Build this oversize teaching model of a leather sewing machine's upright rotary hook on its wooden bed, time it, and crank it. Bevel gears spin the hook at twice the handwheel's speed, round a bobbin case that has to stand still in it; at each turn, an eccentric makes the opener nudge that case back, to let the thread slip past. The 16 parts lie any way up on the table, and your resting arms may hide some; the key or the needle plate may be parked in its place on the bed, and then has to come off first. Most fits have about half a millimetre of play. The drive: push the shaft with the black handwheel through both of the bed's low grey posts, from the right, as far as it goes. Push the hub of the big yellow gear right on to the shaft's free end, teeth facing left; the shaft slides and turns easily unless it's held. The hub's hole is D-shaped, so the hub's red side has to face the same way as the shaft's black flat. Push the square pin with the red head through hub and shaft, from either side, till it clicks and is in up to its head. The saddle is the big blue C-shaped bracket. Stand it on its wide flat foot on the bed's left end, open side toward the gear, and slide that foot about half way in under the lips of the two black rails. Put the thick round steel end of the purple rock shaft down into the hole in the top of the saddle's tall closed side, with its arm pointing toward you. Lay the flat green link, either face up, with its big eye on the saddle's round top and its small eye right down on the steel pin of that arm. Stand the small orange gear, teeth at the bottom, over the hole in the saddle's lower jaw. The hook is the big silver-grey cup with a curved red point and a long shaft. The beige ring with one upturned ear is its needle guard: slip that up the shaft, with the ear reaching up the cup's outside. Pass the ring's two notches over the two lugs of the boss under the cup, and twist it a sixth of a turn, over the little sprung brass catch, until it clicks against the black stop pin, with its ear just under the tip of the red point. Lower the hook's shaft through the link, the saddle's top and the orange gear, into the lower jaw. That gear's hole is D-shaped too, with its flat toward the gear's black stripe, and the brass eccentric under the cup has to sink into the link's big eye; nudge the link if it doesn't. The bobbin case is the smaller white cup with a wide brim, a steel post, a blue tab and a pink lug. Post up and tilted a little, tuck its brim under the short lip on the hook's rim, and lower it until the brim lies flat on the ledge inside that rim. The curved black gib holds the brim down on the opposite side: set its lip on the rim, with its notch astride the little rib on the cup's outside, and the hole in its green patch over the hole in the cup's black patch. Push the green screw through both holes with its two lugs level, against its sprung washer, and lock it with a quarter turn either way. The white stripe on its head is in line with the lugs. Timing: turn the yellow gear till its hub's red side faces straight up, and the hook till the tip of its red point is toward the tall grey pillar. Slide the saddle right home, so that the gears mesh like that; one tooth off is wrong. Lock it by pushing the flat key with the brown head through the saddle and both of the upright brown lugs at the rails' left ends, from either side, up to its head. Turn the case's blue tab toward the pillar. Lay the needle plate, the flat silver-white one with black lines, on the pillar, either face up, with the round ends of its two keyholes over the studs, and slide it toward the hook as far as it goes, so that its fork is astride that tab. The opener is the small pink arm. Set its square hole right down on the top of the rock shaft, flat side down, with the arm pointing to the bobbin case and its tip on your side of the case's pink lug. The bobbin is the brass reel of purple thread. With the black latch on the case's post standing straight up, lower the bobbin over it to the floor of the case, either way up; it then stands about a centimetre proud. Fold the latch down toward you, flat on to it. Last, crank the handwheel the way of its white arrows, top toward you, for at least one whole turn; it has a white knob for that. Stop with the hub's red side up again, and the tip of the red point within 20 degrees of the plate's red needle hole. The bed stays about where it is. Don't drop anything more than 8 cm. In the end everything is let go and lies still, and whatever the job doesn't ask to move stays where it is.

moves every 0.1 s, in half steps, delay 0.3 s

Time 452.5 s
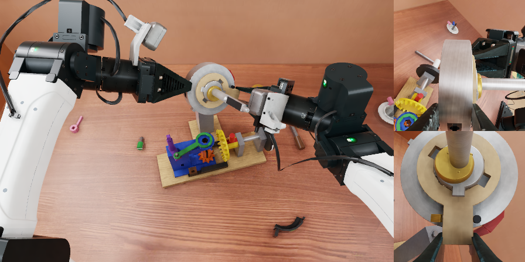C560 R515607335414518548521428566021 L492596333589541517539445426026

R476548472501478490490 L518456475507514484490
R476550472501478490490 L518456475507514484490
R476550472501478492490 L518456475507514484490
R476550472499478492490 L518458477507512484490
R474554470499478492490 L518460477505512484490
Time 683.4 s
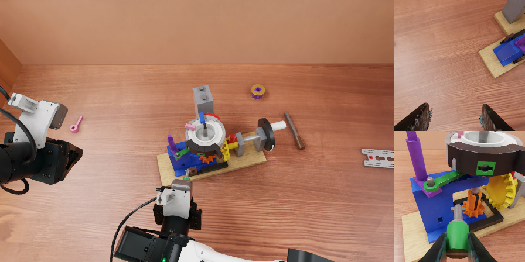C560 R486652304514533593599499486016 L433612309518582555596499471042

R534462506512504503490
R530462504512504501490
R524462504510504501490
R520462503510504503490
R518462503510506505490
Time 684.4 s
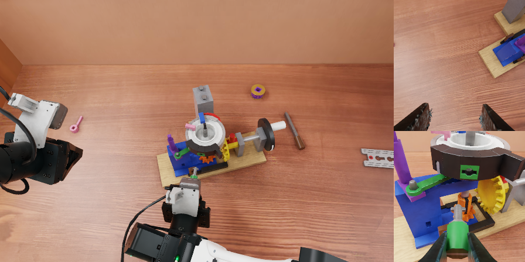C560 R490652305515531594599498486016 L433612309518582555596499471042

R518462501510506505490
R516462501510506505490
R516462503511506507490
R514460503511504507490
R514462503511504507490
R514462503511504507490
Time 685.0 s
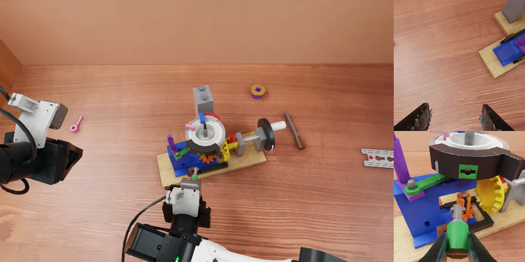C560 R490652305515531594599497485016 L433612309518582555596499471042

R516462501511506507490
R518464501510506505490
R516462501511506507490
R516462501511506507490
R516462501511504507490
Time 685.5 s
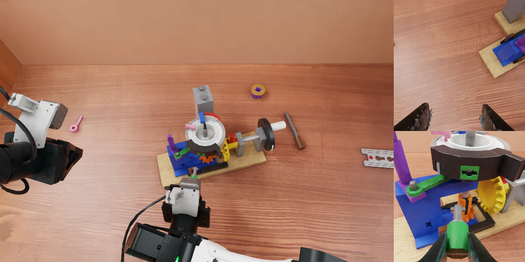C560 R490652305514531594599498486016 L433612309518582555596499471042

R516462501511504507490
R516462501511506507490
R516464501508506505490
R516462501510506505490
R512460503511504509490
R512460503511504509490
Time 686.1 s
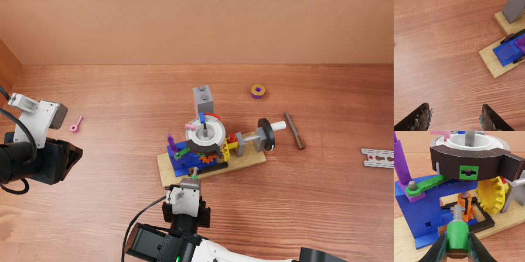C560 R491652305515531594599497486016 L433612309518582555596499471042

R512462503511504509490
R514462503511506507490
R512476501506504504490
R510486501504502502490
R508494501502502500490
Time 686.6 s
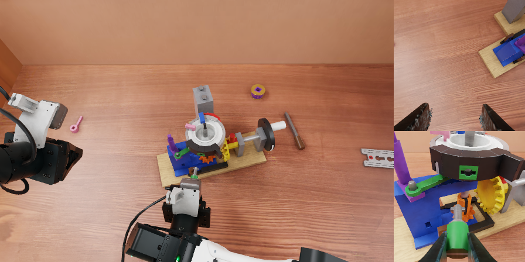C560 R490652305514531594599498485016 L433612309518582555596499471042

R508494501
R508492501
R510492501
R510492501
R510492501
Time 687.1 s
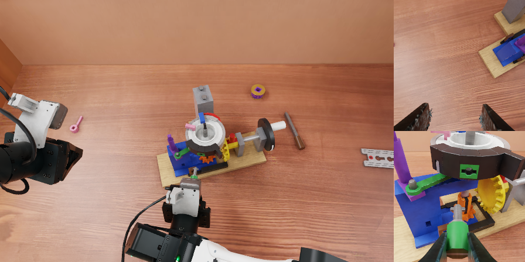C560 R490652305514532594599498486016 L433612309518582555596499471042

R510492501
R510492501
R510492501
R510492501
R510492501
R506492502
R504488500
R502486500
R502482500504502504490
R502480500504502504490
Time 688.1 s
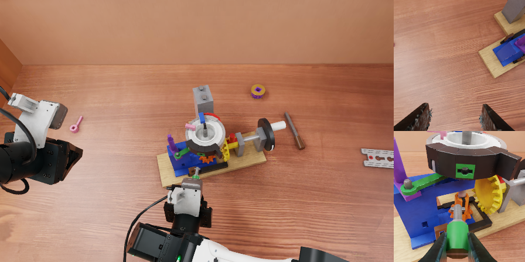C560 R491652305515531594599497485016 L433612309518582555596499471042

R502478500504502506490
R500476500505502508490
R500474500505502508490
R500472502507502510490
R500468502507500510490
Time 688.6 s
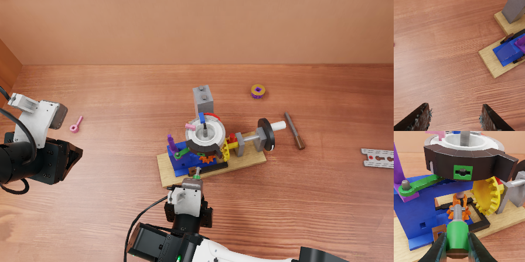C560 R492652305516530594599495484017 L433612309518582555596499471042

R500466500507500512490
R502468500505500510490
R500468500505502508490
R500472500505502508490
R498474502505500508490
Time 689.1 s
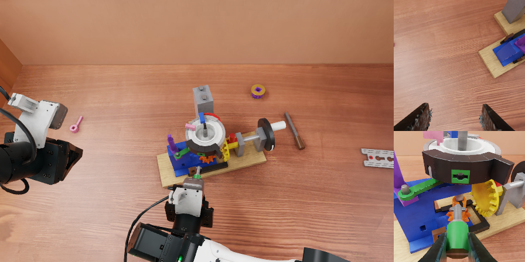C560 R492650305516529594599498484017 L433612309518582555596499471042

R496474502505500510490
R496474502505500510490
R498476500505500508490
R498476500505500508490
R498476500505500508490
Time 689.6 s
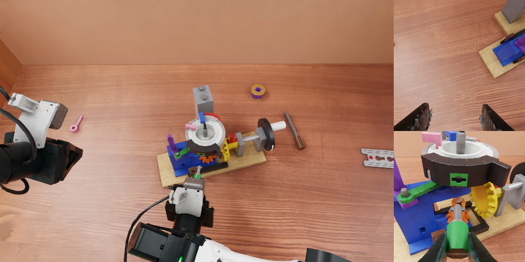C560 R492650305516529594599498483017 L433612309518582555596499471042

R498476500505500508490
R498476500503500508490
R498478500502500506490
R498478500503500508490
R498478500502500506490
R498478500502500506490
R498478500502500506490
R498476500503500508490
R498476500503500508490
R496478500502500506490
R496484500502500506490
R496484500502500506490
R496484500502500506490
R496484500502500506490
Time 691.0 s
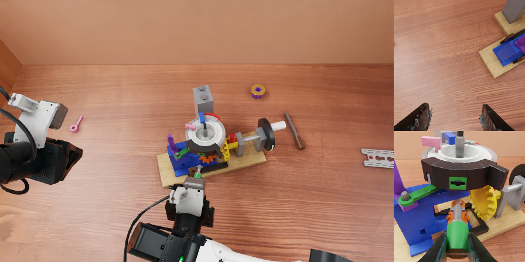C560 R493649305516528595599498483017 L433612309518582555596499471042

R496484500502500506490
R496484500502500506490
R496484500502500506490
R496488500
R496492500
R496494500
R496494500
R496492506500502502490
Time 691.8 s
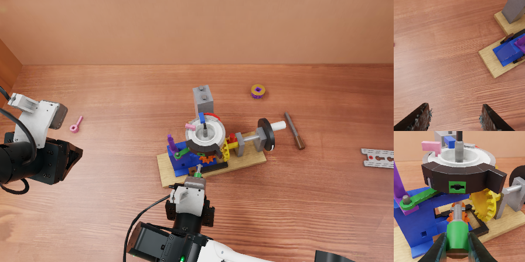C560 R493648305516528595599500483017 L433612309518582555596499471042

R497490512500504502490
R497488518500506504490
R493488518500506504490
R493494515
R491498513
R493502513
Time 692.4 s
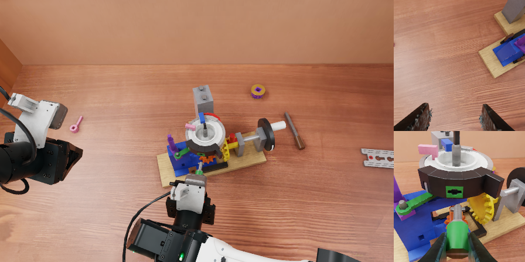C560 R494646307519528594598499481017 L433612309518582555596499471042

R491502513
R491504511
R491504509
R490506505
R490506505
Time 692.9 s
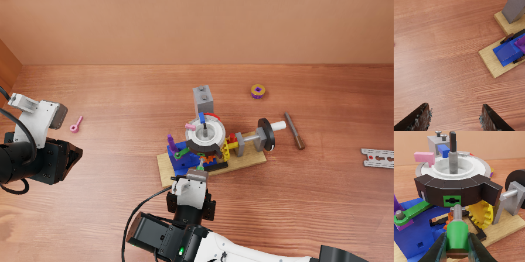C560 R494645309520528594598501479017 L433612309518582555596499471042

R490506505
R490506505
R490506505
R490506505
R490506505
R490506503
R490506503
R490506503
R490506503
R490506503
R490506503
R490506503
R492508503
R494510502
R496510502
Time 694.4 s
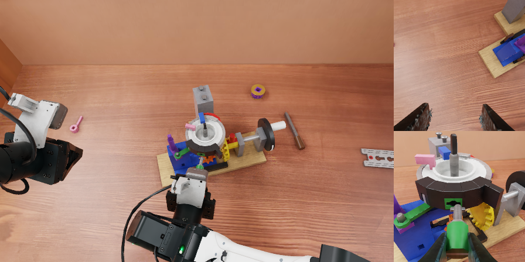C560 R494645309519527594598501479017 L433612309518582555596499471042

R496508500
R498508500
R498508500
R498508500
R498506500
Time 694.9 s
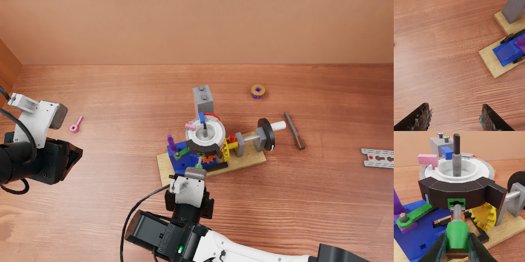C560 R493646309519528594598501480017 L433612309518582555596499471042

R498506500
R498506500
R498504500
R498504500
R498504500
R498506500
R498504500
R498504500
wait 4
R500504502
R502502504
R502502506
R503502508
R504504506
R504504502
